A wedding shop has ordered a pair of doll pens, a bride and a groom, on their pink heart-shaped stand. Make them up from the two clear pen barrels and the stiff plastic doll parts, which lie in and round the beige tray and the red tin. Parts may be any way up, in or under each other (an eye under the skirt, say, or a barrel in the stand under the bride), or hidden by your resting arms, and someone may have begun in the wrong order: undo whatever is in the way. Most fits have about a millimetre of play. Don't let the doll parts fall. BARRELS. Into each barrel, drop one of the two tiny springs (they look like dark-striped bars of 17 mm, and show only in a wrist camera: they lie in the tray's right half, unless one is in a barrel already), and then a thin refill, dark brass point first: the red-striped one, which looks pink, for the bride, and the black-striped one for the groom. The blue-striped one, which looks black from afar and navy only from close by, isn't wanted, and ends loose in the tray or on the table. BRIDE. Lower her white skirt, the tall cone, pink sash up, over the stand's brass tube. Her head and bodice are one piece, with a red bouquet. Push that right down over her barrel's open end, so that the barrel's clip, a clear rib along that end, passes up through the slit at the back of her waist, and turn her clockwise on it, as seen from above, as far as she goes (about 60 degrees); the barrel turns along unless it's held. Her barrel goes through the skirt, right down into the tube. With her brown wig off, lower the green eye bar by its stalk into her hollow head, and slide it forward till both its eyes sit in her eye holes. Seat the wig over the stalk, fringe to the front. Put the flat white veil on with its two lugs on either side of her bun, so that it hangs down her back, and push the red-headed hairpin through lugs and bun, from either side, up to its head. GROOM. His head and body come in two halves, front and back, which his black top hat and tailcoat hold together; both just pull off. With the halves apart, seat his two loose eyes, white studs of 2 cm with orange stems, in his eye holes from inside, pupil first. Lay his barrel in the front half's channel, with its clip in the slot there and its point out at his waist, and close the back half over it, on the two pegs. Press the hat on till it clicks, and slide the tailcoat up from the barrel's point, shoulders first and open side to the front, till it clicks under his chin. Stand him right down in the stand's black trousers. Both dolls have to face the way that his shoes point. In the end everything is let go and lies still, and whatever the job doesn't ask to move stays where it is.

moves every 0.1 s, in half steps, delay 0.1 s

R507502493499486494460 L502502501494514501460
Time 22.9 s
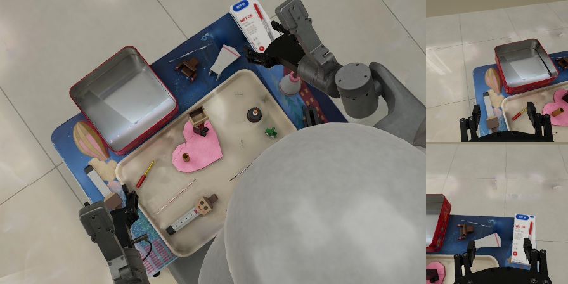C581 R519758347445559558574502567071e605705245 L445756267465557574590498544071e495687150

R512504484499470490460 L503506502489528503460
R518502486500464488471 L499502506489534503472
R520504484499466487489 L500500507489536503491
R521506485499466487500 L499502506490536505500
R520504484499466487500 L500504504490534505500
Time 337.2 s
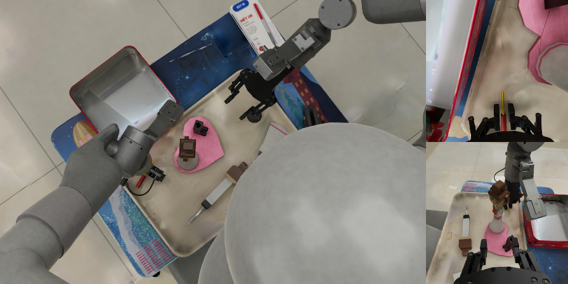C581 R506758310432548444434493575037e605669333 L458808285501600500586499450013e427688238

R469452523476504523500
R474462519479504518500
R479470515483504515500
R487484509492502509500
R489488507493502507500 Le499492509
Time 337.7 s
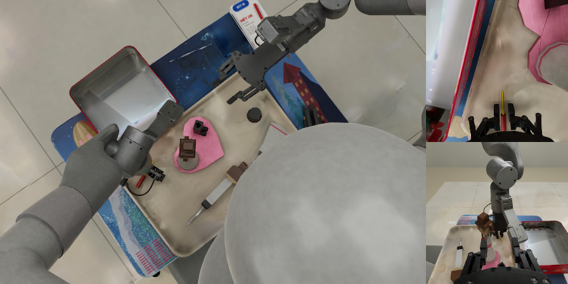C581 R500748315424525440438497578037e601674333 L458808285501600500586499450013e427687238

R487482509490502508500 Le499492509
R489484507493502507500
R489486507493502507500
R490486505494500506500
R491490504495500504500
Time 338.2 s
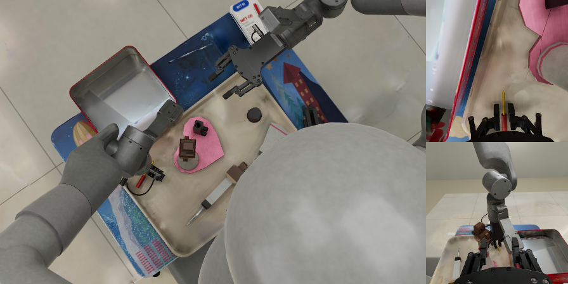C581 R498744316422516440439499579037e599676333 L457808286500600500586500449013e427687239

R491488506496502507500
R492488505496502507500
R493492503495500504500
R494494501
R494498501
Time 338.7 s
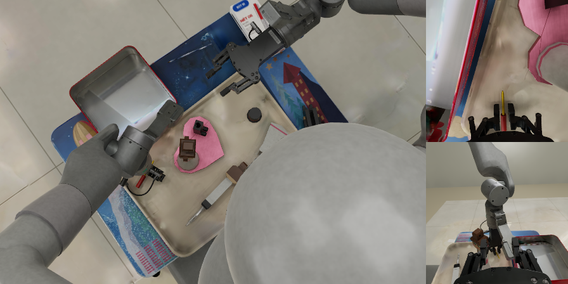C581 R497742317421511439439500579037e598677333 L458808285501600500586499450013e427686239

R497498501
R497498501
R497498501
R497498501
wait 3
L500504500
L502510501
L503512499
L503510495
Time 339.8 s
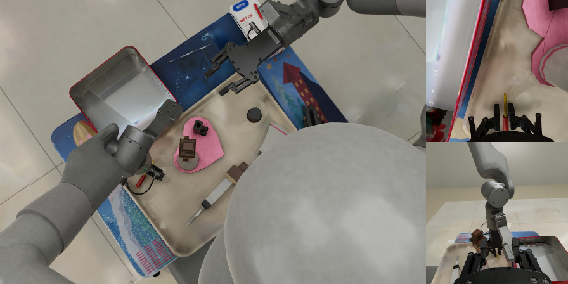C581 R496742317421511439439500579037e598677333 L457809286500600501587500450013e428687239

L503508495
L506508494
L506508494
L505506496
L505504496
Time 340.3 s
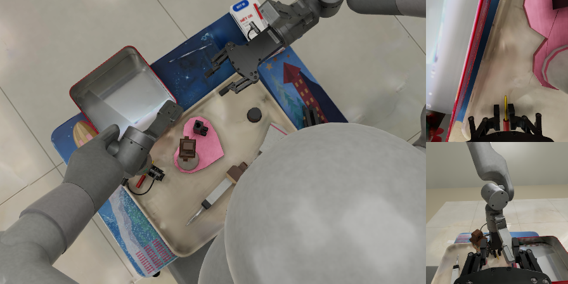C581 R496742317421511439439500579037e598677333 L457811286500600501587500450013e428688240

L505502496
L506502494
L505502496
L502502497
L502502497
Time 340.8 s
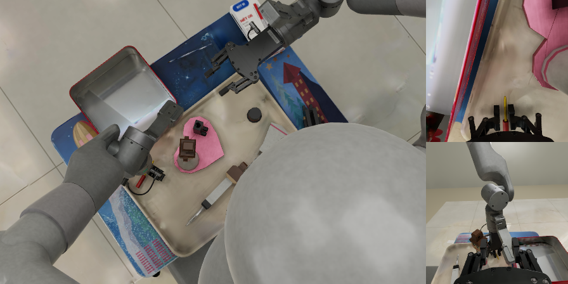C581 R496742317421511439439500579037e598677333 L457811286500600500586500450012e429688240

L502502497
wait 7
L502502497
L502502497
L502502497
L502502497
L502502497
L502502497
L502502497
L502502497
L502502497
L502502497
L502502497
L502502497
L502502497
L502502497
L502502497
L502504497
L502504497
L502504497499500502495
L502504497499500502495
L501504498
hold
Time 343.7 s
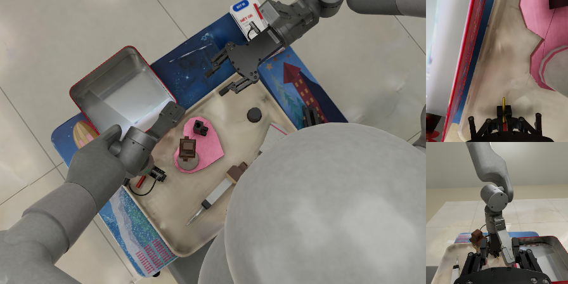C581 R496742317421511439439500579037e598677333 L458812286500600500586500449004e429688240

L497502501500500500496
hold
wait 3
L497500501501500503507
hold
hold
